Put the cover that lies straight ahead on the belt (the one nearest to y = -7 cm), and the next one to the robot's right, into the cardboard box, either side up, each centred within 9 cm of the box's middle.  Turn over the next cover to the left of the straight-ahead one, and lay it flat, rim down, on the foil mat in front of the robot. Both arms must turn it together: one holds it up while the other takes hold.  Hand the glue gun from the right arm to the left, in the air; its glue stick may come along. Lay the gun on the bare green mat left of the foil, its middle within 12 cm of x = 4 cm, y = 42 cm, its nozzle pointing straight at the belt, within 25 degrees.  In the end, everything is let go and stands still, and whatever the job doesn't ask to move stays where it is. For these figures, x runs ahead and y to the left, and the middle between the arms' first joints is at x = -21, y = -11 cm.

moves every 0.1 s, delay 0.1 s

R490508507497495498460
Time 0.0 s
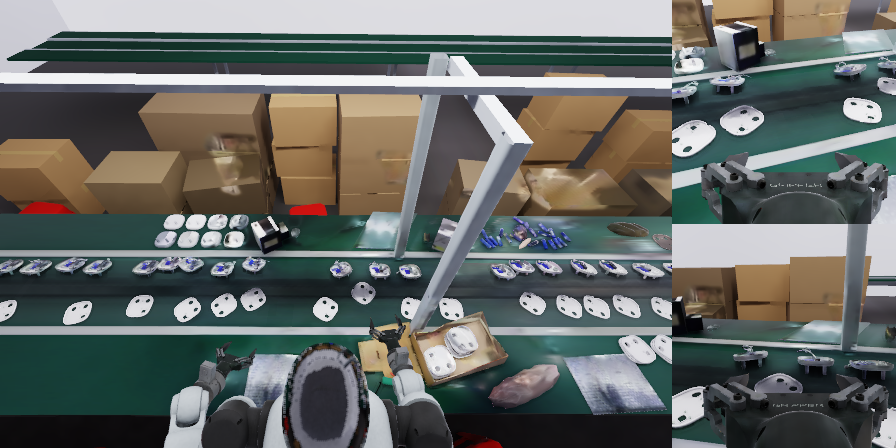C548 R552787385486527595599501514103e578764226 L415784353525557578596498471102e415738205

R479515514494490497460
R476517518494488496460
R476517518494487496460
R476519517493487496460
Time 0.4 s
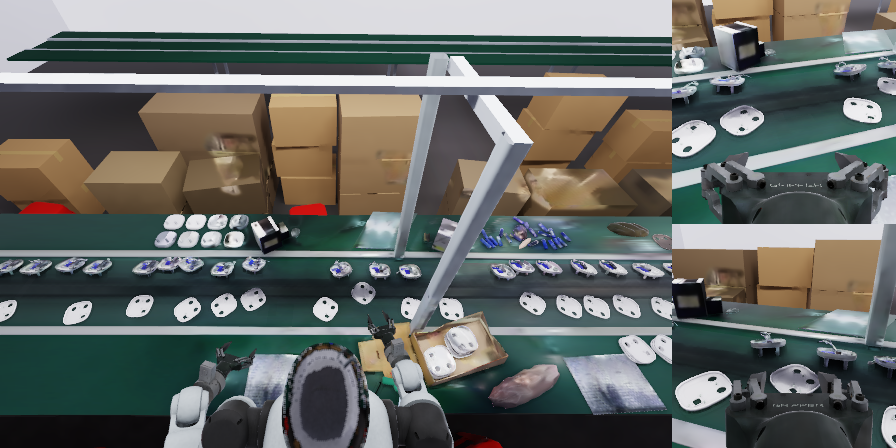C548 R544793390474535590596499528057e583767234 L415784353525557578596498471102e415738205

R477518518494488495468
R476518518494488495483e524507544
R476518518493488496493e524505547
R476518518493487496500
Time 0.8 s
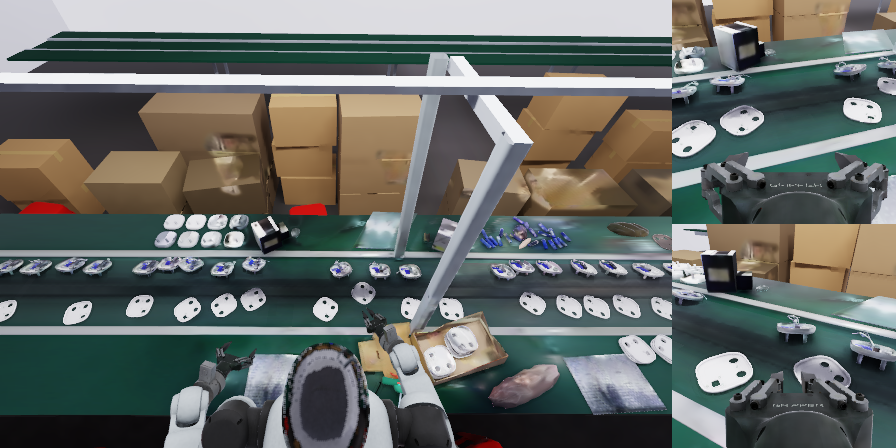C548 R534801396462546580589497545021e592771251 L415784353525557578596498471102e415738205

R476519518494487496500
R478519518494488495500
R478520518493488495500
R479517518494489496500
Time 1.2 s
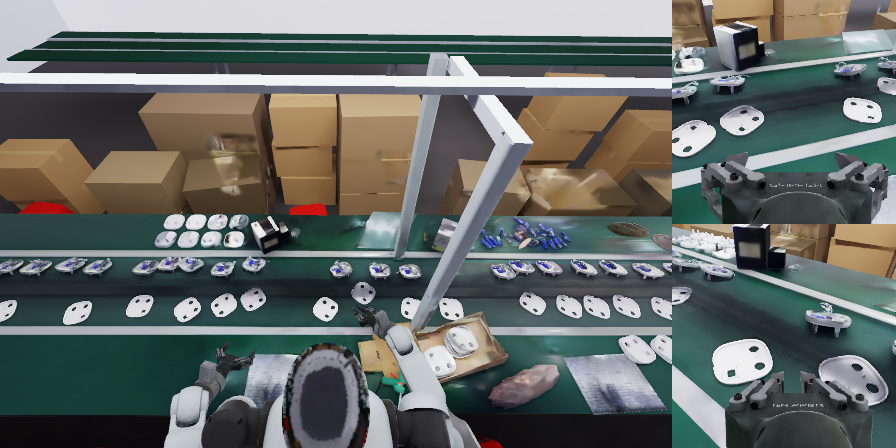C548 R522809403449557565578498563020e597772272 L415784353525557578596498471102e415738205

R484515515495491496500e510493543
R487513512496493497500e510492536
R495508507498496497500
R495507505498497498500
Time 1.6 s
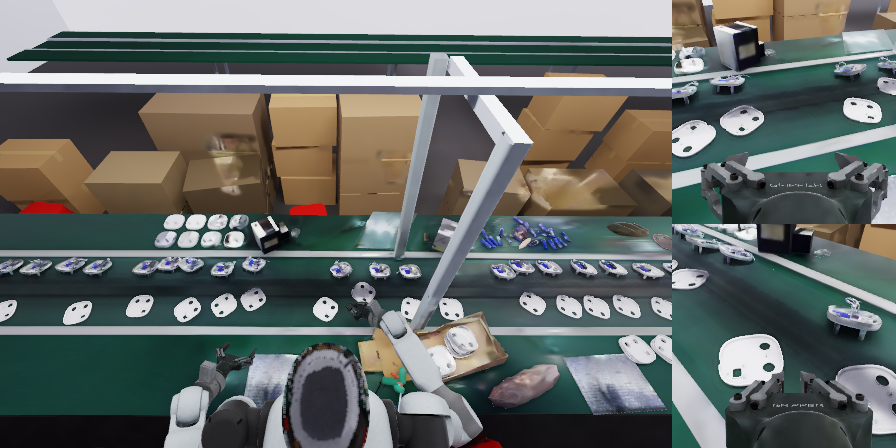C548 R516813408446562557571498570020e600771286 L415784353525557578596498471102e415738205

R493507505497496498500
R493506506498496499500
R494505505499497499500e505493516
R495506504498498499500e506492516
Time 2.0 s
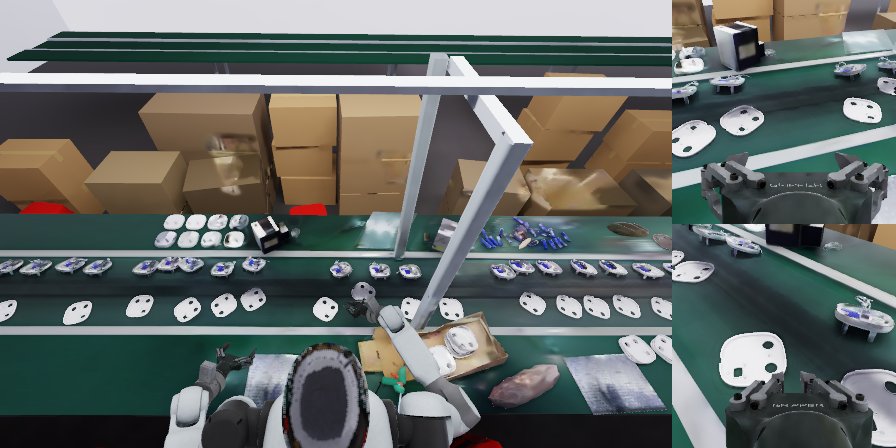C548 R514816409444564552567499574020e600770292 L415784353525557578596498471102e415738205

R497504505498497499500
R497504505499497499500
R497505504499498499500
R497504502
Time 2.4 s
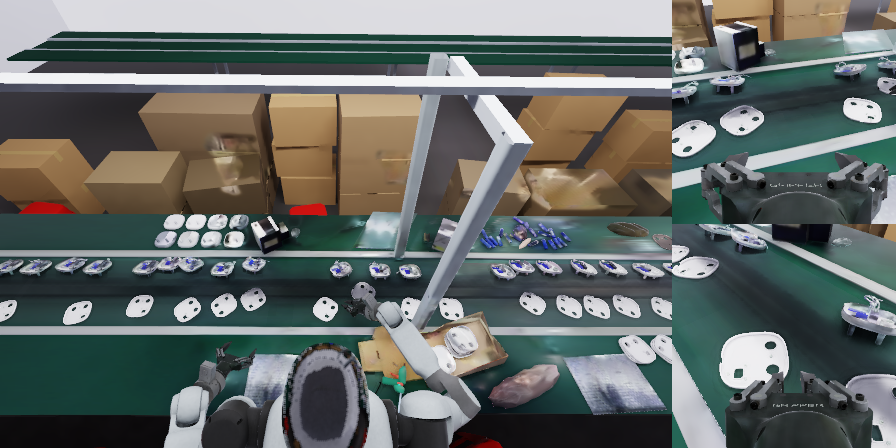C548 R512817411443566549565500576020e601767297 L415784353525557578596498471102e415738205

R498501501e502497505
Re503497503
hold
hold
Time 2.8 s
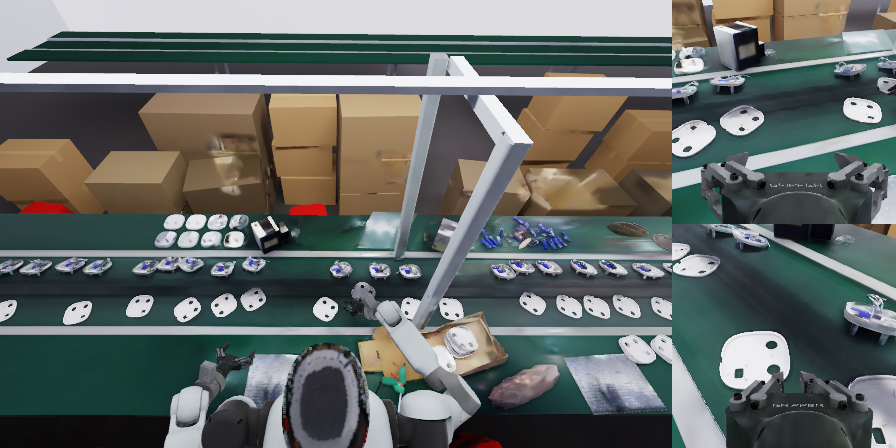C548 R511818411443567548564500577020e601767299 L415784353525557578596498471102e415738205

hold
R492507507
R484513513
R478516514
R479517515
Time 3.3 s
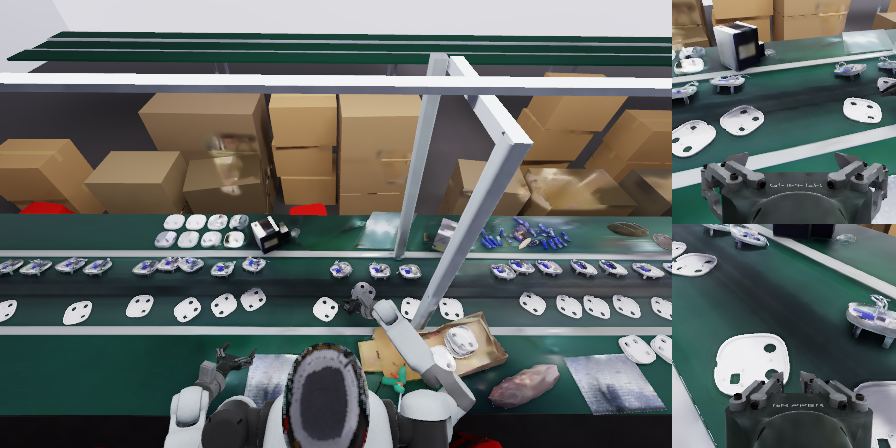C548 R506822415443567548564500577020e597768303 L415784353525557578596498471102e415738205

R484518512e488500517
R488519508e493499514
R495515504
R496510501
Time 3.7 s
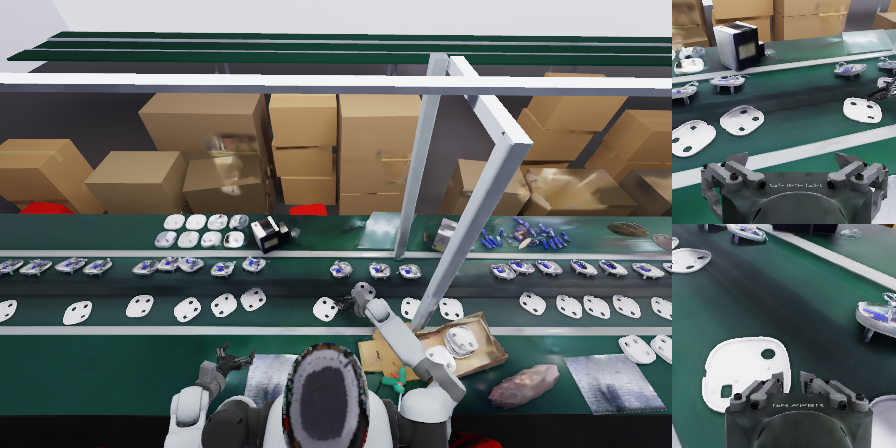C548 R502829419443567548564500577020e593769307 L415784353525557578596498471102e415738205

R498504501
R498503500
R499502500500500500480
R499502499500500499480e503497503
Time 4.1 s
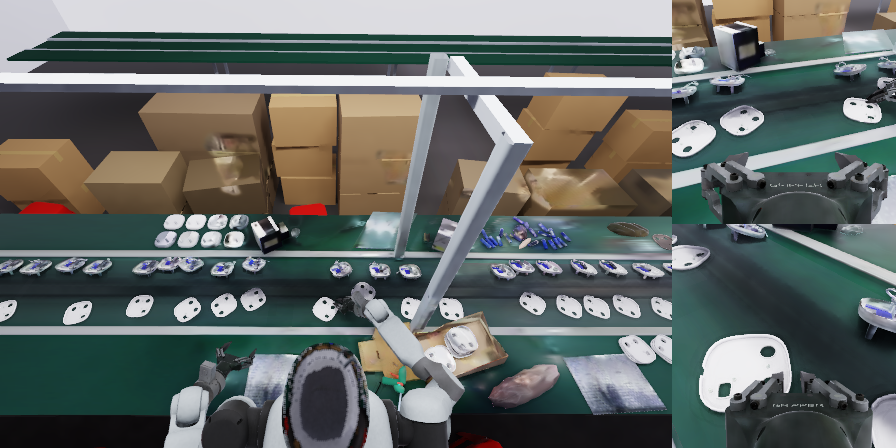C548 R501830419443566548564500577016e592769308 L415784353525557578596498471102e415738205

R499501499500500499490e503497503
hold
hold
hold
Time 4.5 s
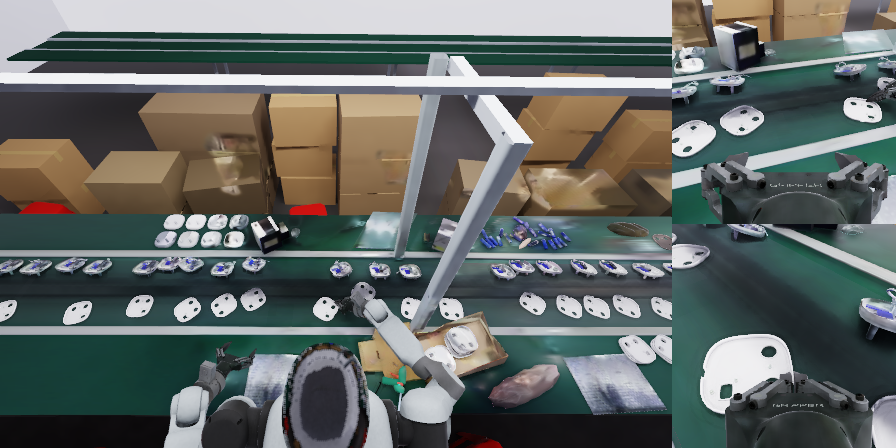C548 R501830419443567548564499577003e594768308 L415784353525557578596498471102e415738205

R501489499
R501477498
R505463492
R509458485
R507474490e518491495
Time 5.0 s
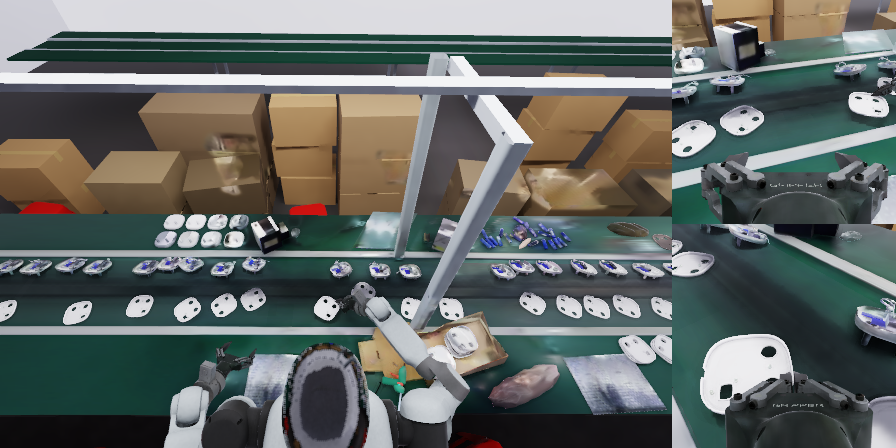C548 R504819415444568548564500577003e597766307 L415784353525557578596498471102e415738205

R500489497e509494501
R498498500
R498498500
R499498501
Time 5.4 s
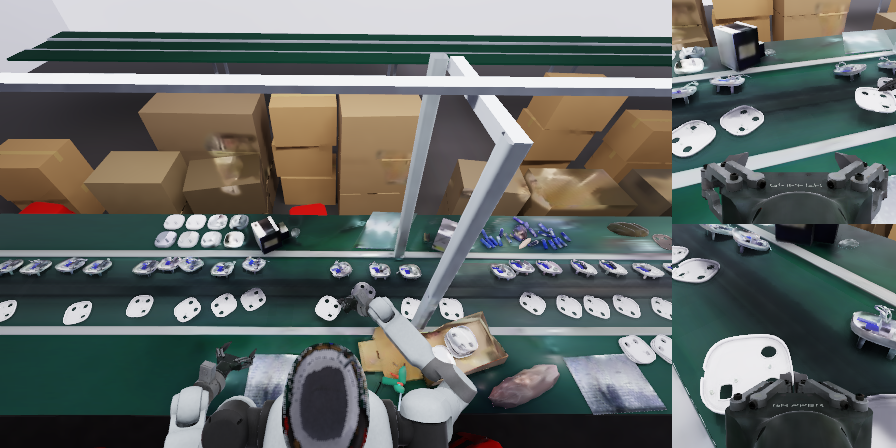C548 R504817414444567548564499577003e600765306 L415784353525557578596498471102e415738205

R499498501
hold
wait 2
R511496490
R522494481
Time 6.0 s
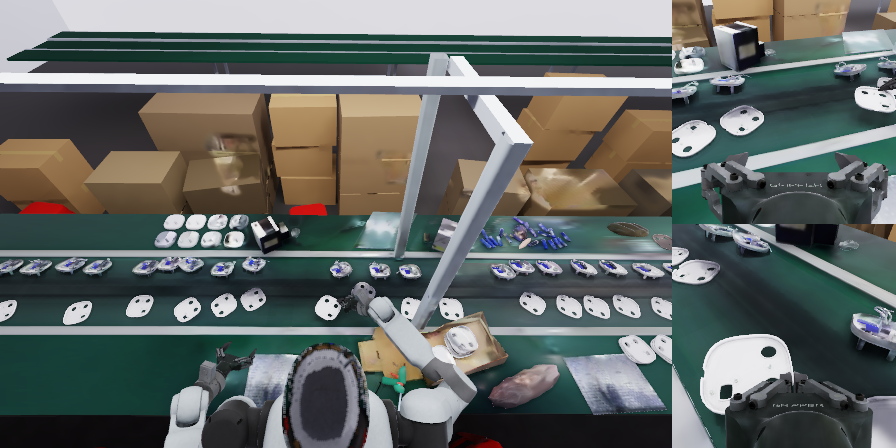C548 R505816414443567548564499577003e602764305 L415784353525557578596498471102e415738205

R528494477500501500498
R526493476
R527492476500501500498e532477479
R527492477e533473482
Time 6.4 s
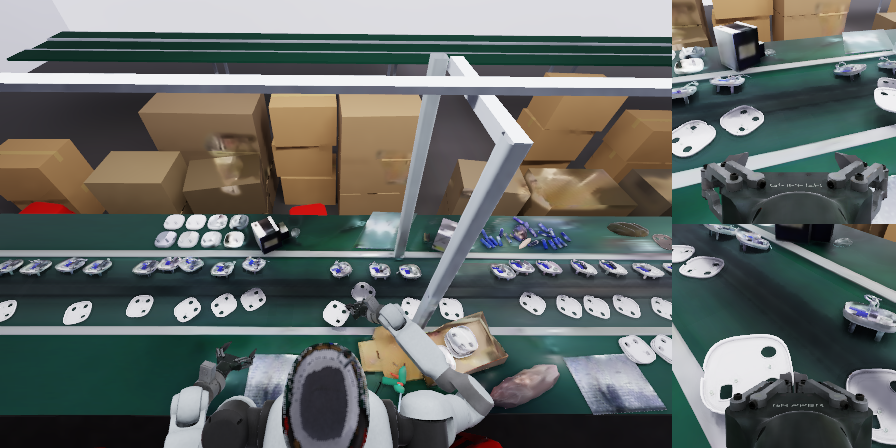C548 R515813405443567549565500576003e611760296 L415784353525557578596498471102e415738205

R528494475500501499498
R526494474
R527493476
R527493477500501500498e527466481
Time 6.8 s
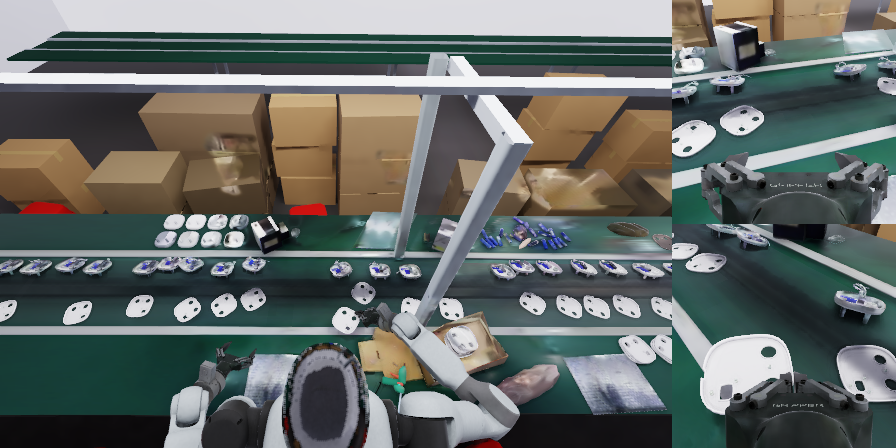C548 R526810396444567549566500575003e622750288 L415784353525557578596498471102e415738205

R527493476e527461482
R528495474499501499498
R527495475
R527494475
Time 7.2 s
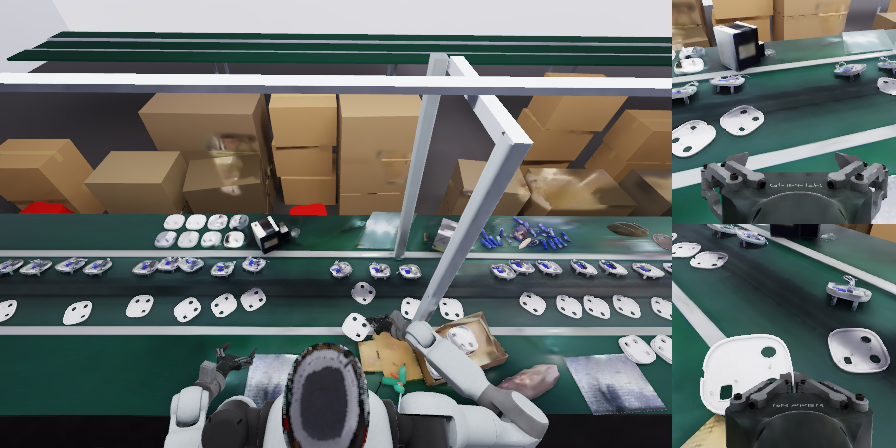C548 R537807387445566550568500574003e632735280 L415784353525557578596498471102e415738205

R527494476500501499498
R528494476
R527494474
R528495475500501499498
